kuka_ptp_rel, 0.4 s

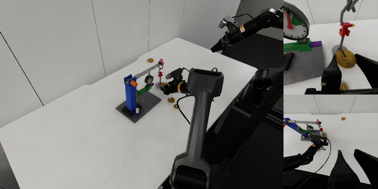R joints 11 46 -41 0 49 5, 230 -256 281, 64 15 -76, 12 -99 -9, 36. L joints -63 140 -84 -82 -43 45, 373 -101 54, 84 -13 -52, -15 -99 0, 58. Camera -30 517 686, 50 -52 -69, -72 -69 0

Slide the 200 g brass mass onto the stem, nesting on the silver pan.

L: PTP_REL {A1 -0.02, A2 0.03, A3 0.08, A4 0.07, A5 -0.05, A6 -0.16}
L: GRIP(17.0)
